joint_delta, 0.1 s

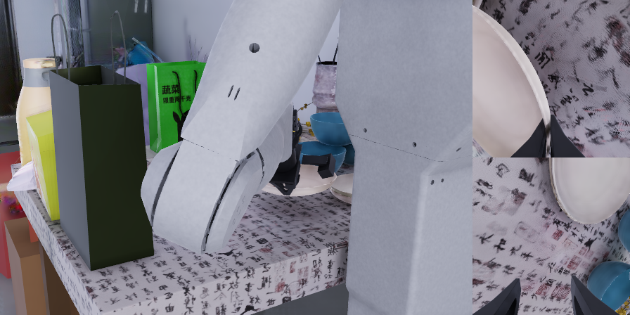R joints 30 -114 40 137 19 -19 -5, 224 -344 133, 37 29 -88, 70 54 47, 43. L joints -23 40 -30 -131 -71 -1 58, 280 83 70, 34 -38 -86, -59 62 -51, 3. Camera -577 720 461, 82 -49 -29, -51 -86 0

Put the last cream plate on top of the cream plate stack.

R500500500500500500500502 L533491457502482457509497
